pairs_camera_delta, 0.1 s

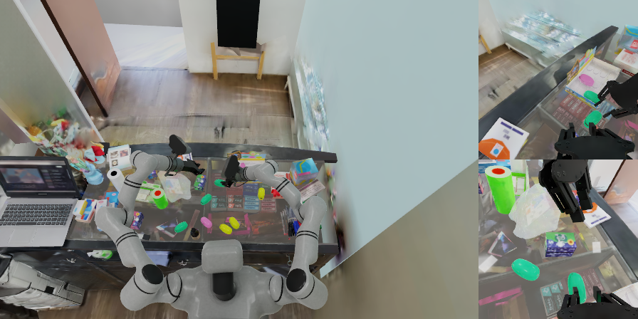R -70 94 1270, -53 18 83, 30 -87 39, 29. L -177 37 1210, 46 10 88, 65 63 -41, 30. Camera 1156, 3 -57 -82

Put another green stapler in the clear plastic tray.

R: position x=-4 y=+4 z=+3 rotation rx=+0.3 ry=-2.5 rz=-4.9 grip=+1 | L: position x=+2 y=-1 z=-1 rotation rx=-0.2 ry=+0.5 rz=-0.2 grip=-1
